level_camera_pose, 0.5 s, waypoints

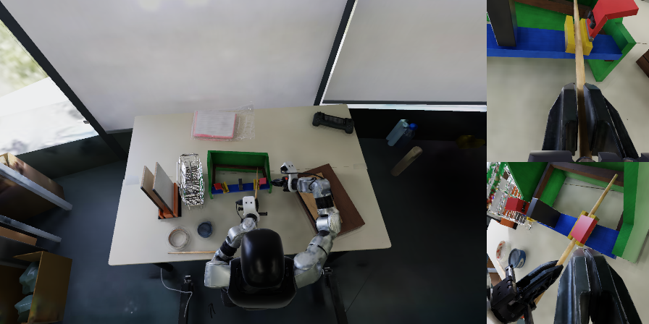R 104 1024 469, -74 58 34, 67 58 47, 0. L 32 1087 418, 17 43 88, 97 -23 -7, 7. Camera 1175, -2 87 49, 100 2 0
R526756367426558534567558547000 L508772355517543588597477493007

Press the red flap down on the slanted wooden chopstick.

L505771356540543581591475468000
